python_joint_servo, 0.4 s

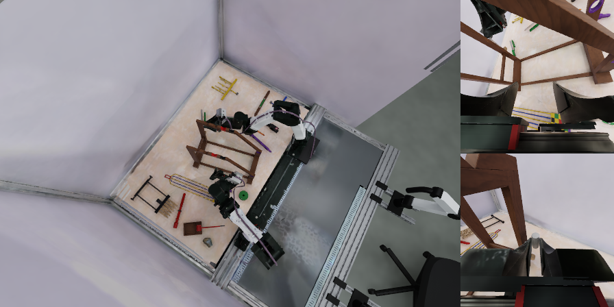R joints 26 117 60 64 -7 -1, 503 -40 187, 84 53 13, 53 -85 1, 17. L joints -16 65 30 4 46 54, 278 120 143, 38 -85 -36, -86 -18 -47, 80. Camera 128 300 1298, 15 -24 -96, -84 -54 1
right.servo_j([0.450, 2.034, 1.041, 1.125, -0.113, -0.023])
right.gripper.move(0.017)
left.servo_j([-0.287, 1.141, 0.523, 0.078, 0.802, 0.941])
left.gripper.move(0.080)

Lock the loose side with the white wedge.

right.servo_j([0.456, 2.042, 1.036, 1.135, -0.099, -0.022])
right.gripper.move(0.000)
